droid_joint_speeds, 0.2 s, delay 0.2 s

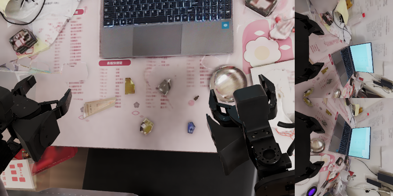R joints 60 -22 -1 -136 -13 21 2, 245 -213 132, 77 25 -59, 29 -96 -2, 94. L joints 60 21 5 -139 8 27 -7, 251 223 126, 75 -24 -61, -33 -94 -3, 97. Camera 153 -203 853, 8 25 -97, 2 -97 -25

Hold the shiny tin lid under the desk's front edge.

[-0.26, -0.35, 0.14, 0.46, 0.11, -0.34, 0.49, 0.42, -0.18, 0.54, -0.18, 0.31, -0.17, -0.18, -0.47, 0.29]
